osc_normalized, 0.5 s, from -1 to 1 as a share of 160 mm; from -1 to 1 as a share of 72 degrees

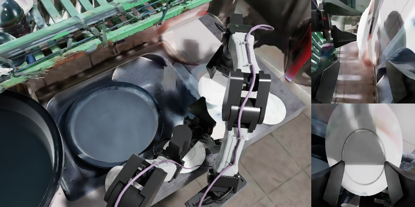R 277 -477 120, 11 -20 -97, -95 -31 -4, 68. L 232 -347 109, 22 -97 -5, -8 3 -100, 83. Camera -121 109 1017, 43 -32 -85, -59 -80 0

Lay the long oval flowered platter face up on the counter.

[0.005, -0.001, 0.000, 0.003, 0.000, 0.002, -0.29, 0.003, -0.002, -0.005, 0.006, 0.000, -0.002, -0.88]
